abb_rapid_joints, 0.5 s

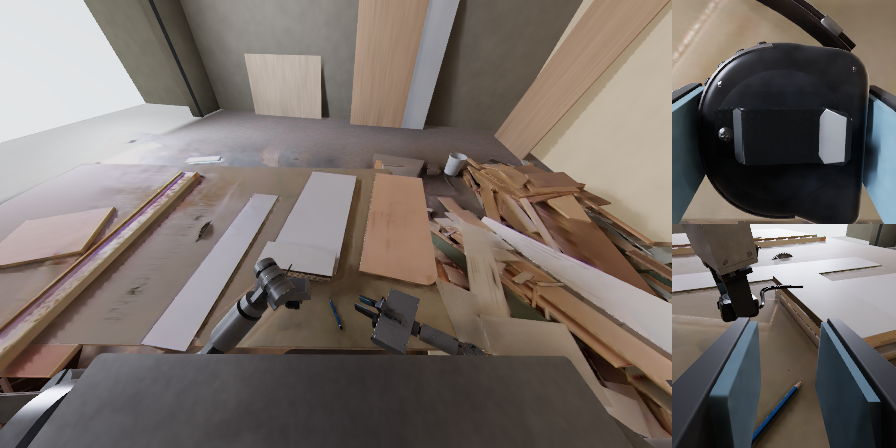R joints 97 -65 25 98 -49 -3 -113, 307 -82 165, 49 84 -21, 86 -51 -1, 22. L joints -97 -112 144 -103 16 116 -50, 354 148 89, 17 -4 -98, 3 -100 4, 54. Torso joints 40. Base. Camera 74 0 740, 71 -1 -71, 0 -100 1
T_ROB_R: MoveAbsJ [96.9,-65.2,25.3,98.5,-48.6,-3.4,-113.5], vmax, fine, tool0;
T_ROB_R: g_MoveTo 21.6;
T_ROB_L: MoveAbsJ [-97.0,-111.9,144.1,-102.8,15.6,116.4,-50.0], vmax, fine, tool0;
T_ROB_L: g_MoveTo 54.3;
Set_torso [40.0];
Set_base [0.0,0.0,0.0];

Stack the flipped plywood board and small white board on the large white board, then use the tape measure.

T_ROB_R: MoveAbsJ [103.3,-74.6,21.9,88.4,-47.1,-5.1,-113.5], vmax, fine, tool0;
T_ROB_R: g_MoveTo 21.4;
T_ROB_L: MoveAbsJ [-107.6,-115.1,136.0,-91.3,10.5,118.3,-80.3], vmax, fine, tool0;
T_ROB_L: g_MoveTo 13.2;
